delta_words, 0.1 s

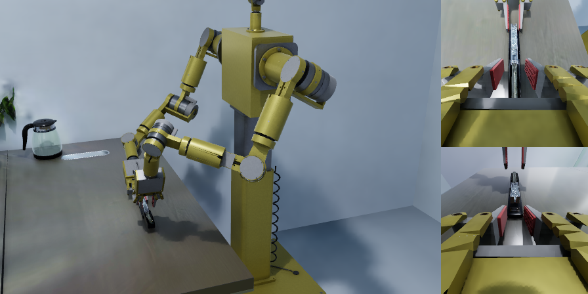R -302 855 1755, 27 40 -87, -96 0 -29, 28. L -259 803 1616, -17 81 56, 96 0 29, 36. Base. Camera 872, 0 34 94, 100 0 0

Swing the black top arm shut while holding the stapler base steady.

R right 0 tipaway 0 close 12 L right 4 down 2 near 12 tipaway 4 tipleft 1 open 1 B500500500
